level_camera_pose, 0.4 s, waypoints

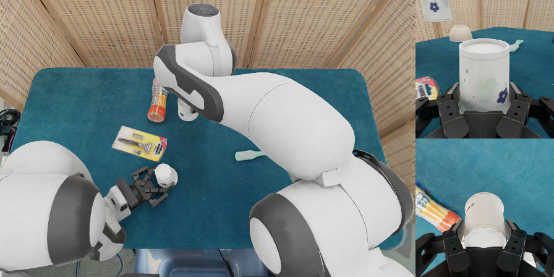R -64 721 413, -17 97 -15, 62 -1 -78, 59. L -145 856 197, 76 28 59, 61 -1 -79, 65. Camera 889, 0 93 37, 100 0 0
R484680353483597485562499422059 L464714299576528559561499421065

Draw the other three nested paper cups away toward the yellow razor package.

R484695353483597485562499422059 L464715299576528559561499421065
